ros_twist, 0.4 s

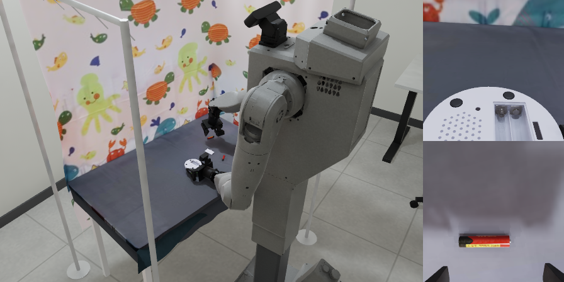R 642 -397 51, 24 -12 -96, 43 90 0, 63. L 540 -108 38, 98 -14 -11, -14 -99 2, 89. Base. Camera -483 1163 1309, 48 -67 -56, -81 -58 0

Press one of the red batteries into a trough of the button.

right_twist: {linear: {x: 0.002, y: -0.008, z: -0.001}, angular: {x: -0.02, y: 0.00, z: 0.02}}
right_gripper: {position: 0.064}
left_twist: {linear: {x: 0.000, y: 0.000, z: 0.000}, angular: {x: 0.00, y: 0.00, z: 0.00}}
left_gripper: {position: 0.083}
cmd_vel: {linear: {x: 0.000, y: 0.000}, angular: {z: 0.000}}
